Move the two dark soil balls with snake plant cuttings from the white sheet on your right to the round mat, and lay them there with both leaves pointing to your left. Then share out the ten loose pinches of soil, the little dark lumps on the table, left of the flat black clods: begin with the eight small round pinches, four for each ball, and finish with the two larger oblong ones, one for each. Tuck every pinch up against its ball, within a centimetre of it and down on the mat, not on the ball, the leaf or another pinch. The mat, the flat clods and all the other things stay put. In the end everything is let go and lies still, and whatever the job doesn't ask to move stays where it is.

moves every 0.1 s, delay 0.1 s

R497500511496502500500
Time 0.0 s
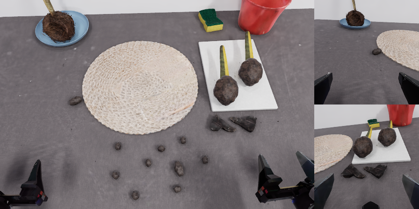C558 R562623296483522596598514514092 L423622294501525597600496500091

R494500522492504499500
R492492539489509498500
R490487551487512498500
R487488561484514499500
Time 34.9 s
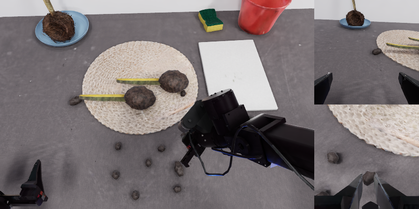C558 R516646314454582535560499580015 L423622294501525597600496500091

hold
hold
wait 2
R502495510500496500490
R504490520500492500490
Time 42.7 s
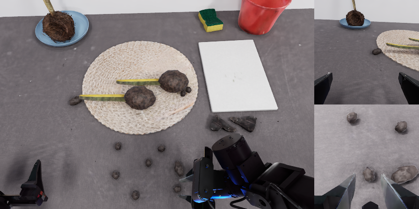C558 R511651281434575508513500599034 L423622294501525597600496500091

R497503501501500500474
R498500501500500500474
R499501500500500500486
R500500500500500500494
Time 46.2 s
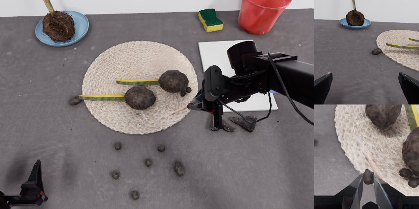C558 R522640339434574511504488599015 L423622294501525597600496500091

R507502519
R507503519499497501490
R505502526500496501490
R508503532500497501490
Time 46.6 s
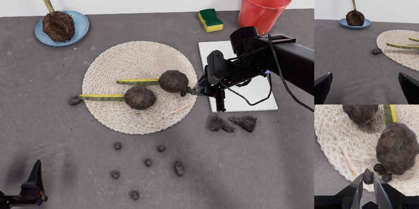C558 R525639350434574512502486599015 L423622294501525597600496500091

R507504519
R502511514498498502490
R496515515499497502490
R495517515499497501490
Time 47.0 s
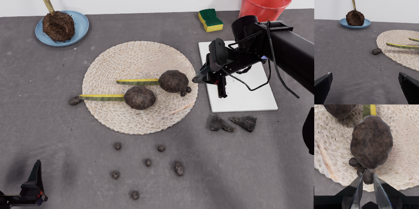C558 R527641360434574512501484599015 L423622294501525597600496500091

R496515512
R497511507
R496512501
R495512497
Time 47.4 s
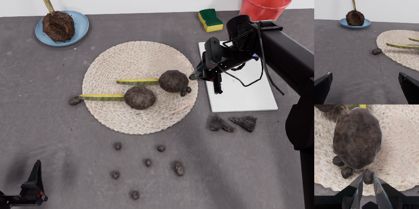C558 R526645364434574511500485599015 L423622294501525597600496500091

R494512497
R494513498
R494513498
R495513497
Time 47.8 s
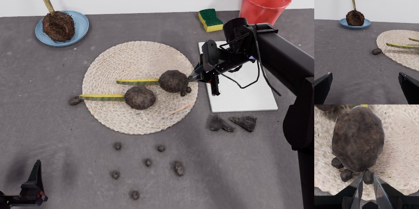C558 R525647365434574511499483599014 L423622294501525597600496500091

R494513496
R495511496
R496509496
R497507496
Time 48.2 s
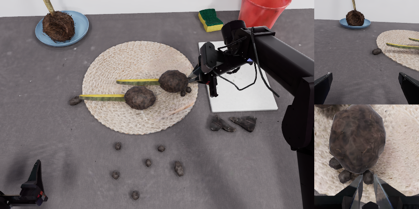C558 R524648365434574512499483599014 L423622294501525597600496500091

R497507496
R497507496
R497506496
R497504496
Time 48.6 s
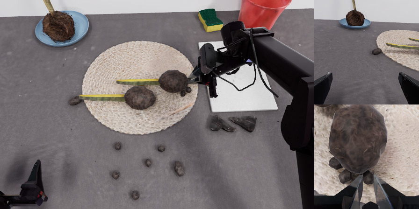C558 R524650365434574511499484599014 L423622294501525597600496500091

R498501497
R498501498
R499501498
R499500498
hold
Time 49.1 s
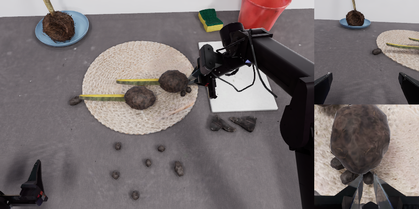C558 R524650364434574510498485599014 L423622294501525597600496500091

hold
hold
R499499500501500501514
R499500500501500501510
R500498501501500500506
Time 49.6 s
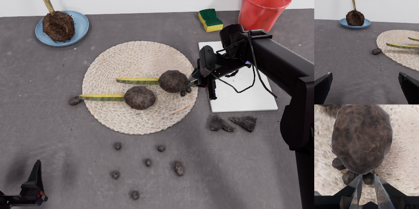C558 R523651363432573509498487599024 L423622294501525597600496500091

R503498503
R503498503
R503498503
R507492503
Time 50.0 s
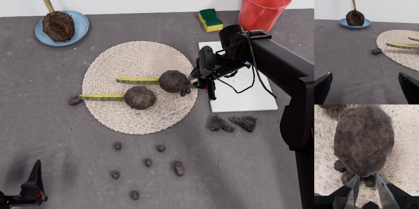C558 R523651363433573509498486599024 L423622294501525597600496500091

R510486503
R510476492499507499500
R509471479496514498500
R494479464494522497500
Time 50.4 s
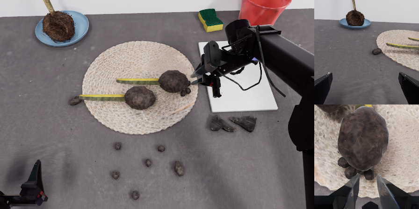C558 R526642359435575513506487599024 L423622294501525597600496500091

R481491455494527496500
R472500450493529496506
R473501452494530496506
R476500454494531497506
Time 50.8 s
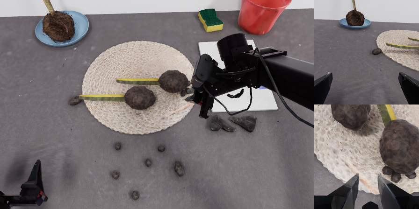C558 R519640340444580524532494594027 L423622294501525597600496500091

R477500454494532497500
R476501453494532496500
R477502452494532496500
R480505457495530497505
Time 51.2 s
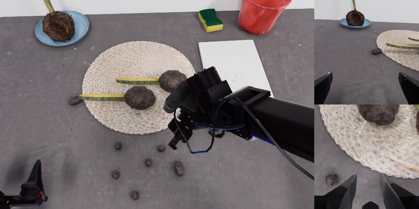C558 R508640318460585534563498577031 L423622294501525597600496500091

R484508462495528497505
R492513479497520497500
R497517493499513498500
R502513503500507499500
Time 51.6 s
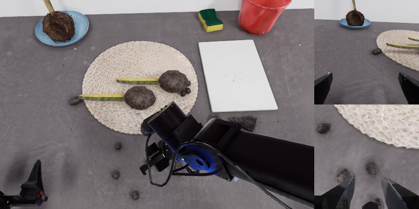C558 R501643304472588538581501558036 L423622294501525597600496500091

R502504504502504499500
R501499504
R502500504
R502500504
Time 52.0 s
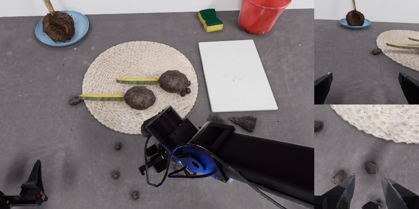C558 R501645304474589538584501555036 L423622294501525597600496500091

R502500504
R502500502
hold
hold
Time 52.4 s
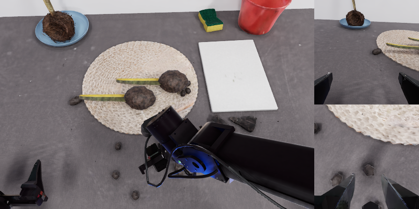C558 R501645305475588540584499554036 L423622294501525597600496500091

hold
hold
R499506502
R498512504
R498518505
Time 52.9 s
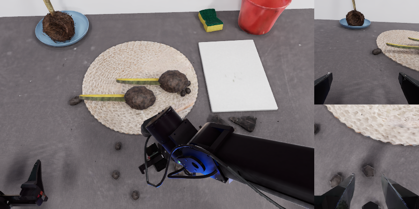C558 R501647306475588540584499554036 L423622294501525597600496500091

R498519506
R498513505
R498505503500499501473
R498501501500499501473
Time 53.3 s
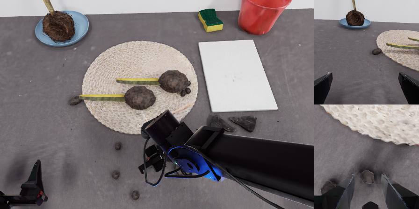C558 R500652308476588540585499553024 L423622294501525597600496500091

R499501499499499500485
R499501499499499500494
R500501499499499500494
R500501499499499500495
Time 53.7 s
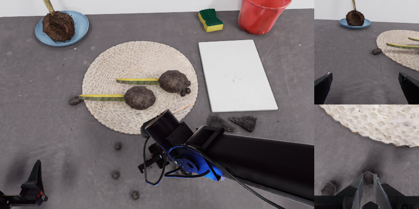C558 R500652308475588540584500554013 L423622294501525597600496500091

hold
hold
hold
R500488499500500500505
R500476499
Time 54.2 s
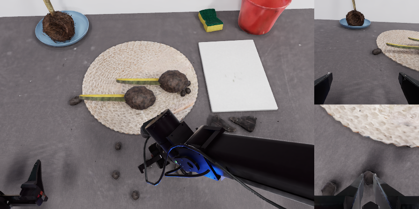C558 R501651307475589539584500554013 L423622294501525597600496500091

R499479500
R499490500
R500499499
hold
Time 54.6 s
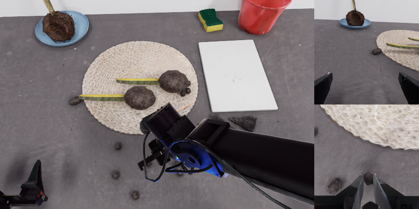C558 R500646307475588539584500554013 L423622294501525597600496500091

R499498500
R499498500
R499498501
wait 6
R502495509500505501500
R503491518500510502500
R507490528499515503500
R510493533498518503500
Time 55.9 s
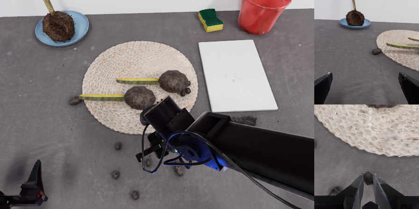C558 R500642314476587543589502546013 L423622294501525597600496500091

R508498521498512501500
R508500521498513501500
R508500527497515502500
R507500521498512502500
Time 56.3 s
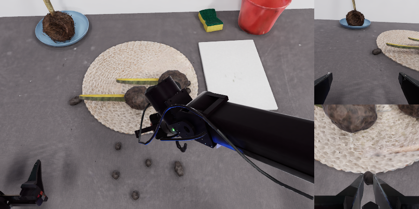C558 R501640325481587545596506529013 L423622294501525597600496500091

R509501522498513502500
R508502528498515502500
R507502522499512502500
R510506522498514502500
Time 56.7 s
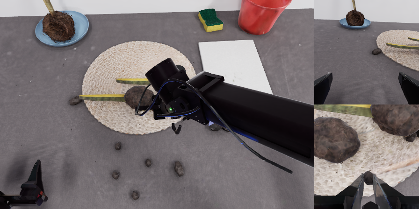C558 R502639334485587548599510514013 L423622294501525597600496500091

R508508526498515502500
R507508521498512501500
R508512516498511501500
R505515514498510501500
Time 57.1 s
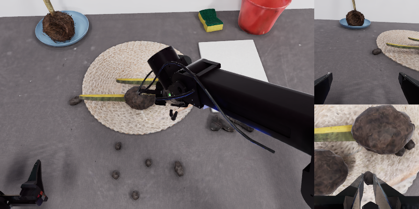C558 R504640343489587549599514497013 L423622294501525597600496500091

R506516514498510501500
R506514512499509500500
R504509507499506500500
R503510505
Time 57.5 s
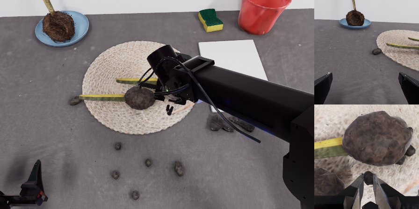C558 R504644348493587549598516486013 L423622294501525597600496500091

R504510504
R504512504
R503511504
R502511504
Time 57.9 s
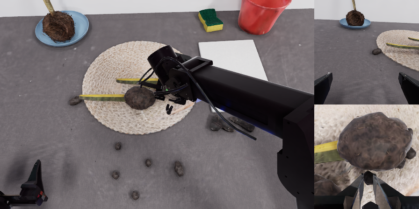C558 R505647350494587549598516485013 L423622294501525597600496500091

R502511505
R502508503
R501506502
R501504501
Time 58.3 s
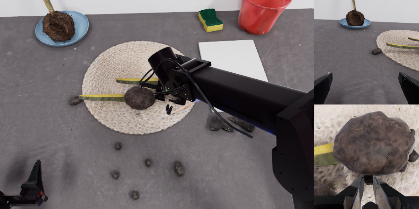C558 R505649351494587549598516484013 L423622294501525597600496500091

R501504500
R501504500
R501504500
R501504500
R501502500
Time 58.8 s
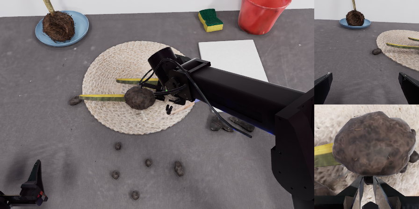C558 R505649351494587549598515484013 L423622294501525597600496500091

hold
hold
hold
R500501500500500500514
R500501500500500500511
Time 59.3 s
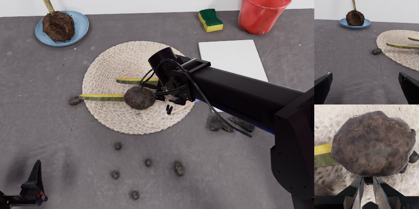C558 R505649351494587549598515485017 L423622294501525597600496500091

R500501500500500500506
hold
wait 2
R500493495
R499486491
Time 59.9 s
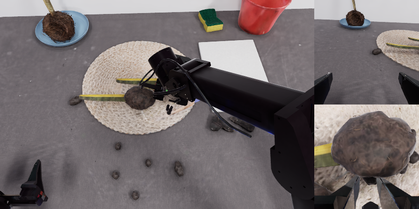C558 R505650351494587548598515485023 L423622294501525597600496500091

R496477478501495499500
R493471468503491498500
R487477453504486496505
R484485444505484495505
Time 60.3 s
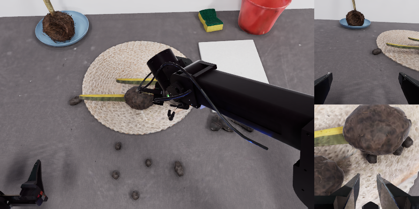C558 R504641339491586550599513495025 L423622294501525597600496500091

R481494439505482494506
R481496441506482495500
R482497442507483495506
R482496442507483496500
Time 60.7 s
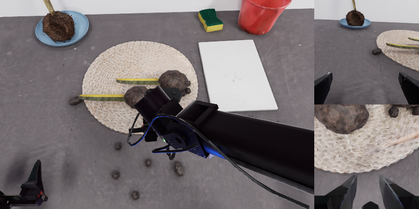C558 R498641313485585551598506520032 L423622294501525597600496500091

R483499449506485496500
R485503456505487497500
R491509476504492498500
R494512492503496499500
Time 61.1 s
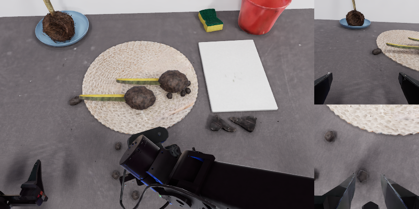C558 R492643295478583552592500539034 L423622294501525597600496500091

R497507501
R500501502
R500498501
R500498501
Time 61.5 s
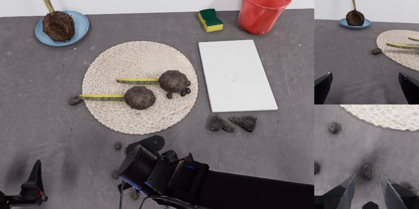C558 R492646296478582553592499539034 L423622294501525597600496500091

R501498500
R501498500
R501498500
R500498500
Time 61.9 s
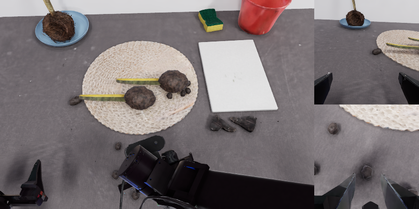C558 R492645296479582553592499539034 L423622294501525597600496500091

hold
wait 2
R499506502
R498512504
R497518505
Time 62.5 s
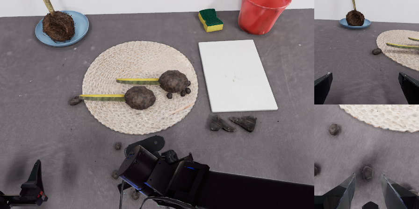C558 R492646296478582554592499539034 L423622294501525597600496500091

R497519506
R497514505
R498507503499500501474
R498502501499500501474
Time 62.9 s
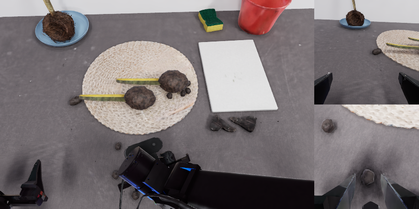C558 R491652298479582554592499538028 L423622294501525597600496500091

R499502500499500501486
R499502499
R499502499
R499502499
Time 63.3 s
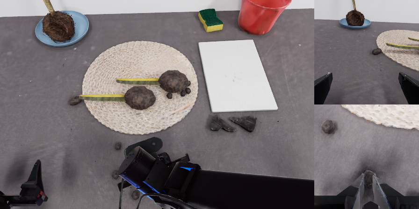C558 R491652298479581554592499538011 L423622294501525597600496500091

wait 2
R500489499
R500476499
R500479500
R500490501
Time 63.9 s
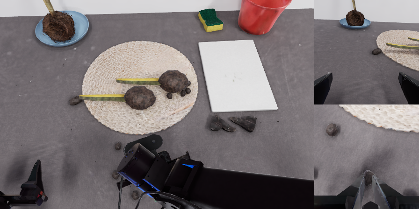C558 R490646298477582553592501539011 L423622294501525597600496500091

R502499499
hold
hold
hold
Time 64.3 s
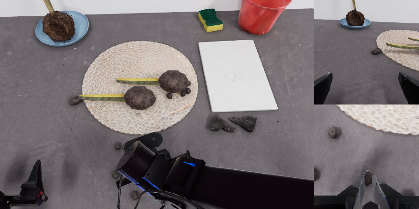C558 R491647298478582553592500539011 L423622294501525597600496500091

hold
hold
R500498501
hold
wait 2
